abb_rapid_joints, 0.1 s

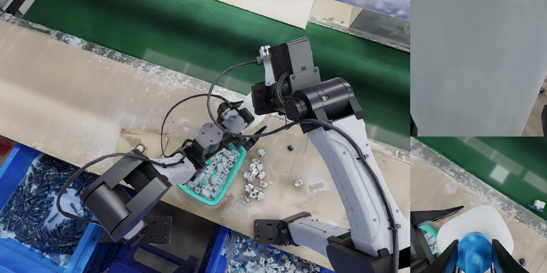R joints 21 83 90 -67 4 6, 330 -119 263, 50 12 -86, 23 -97 0, 26. L joints -44 103 35 58 6 1, 323 -108 135, 63 -76 -16, -77 -64 0, 98. Camera 48 20 814, 30 1 -96, 2 -100 0
T_ROB_R: MoveAbsJ [20.7,83.1,90.4,-66.6,3.7,5.9], vmax, fine, tool0;
T_ROB_R: g_MoveTo 25.8;
T_ROB_L: MoveAbsJ [-43.8,102.5,35.5,58.2,6.5,0.8], vmax, fine, tool0;
T_ROB_L: g_MoveTo 98.2;

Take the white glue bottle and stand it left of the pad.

T_ROB_R: g_MoveTo 0.0;
T_ROB_L: MoveAbsJ [-43.8,102.7,37.0,57.3,4.9,0.9], vmax, fine, tool0;
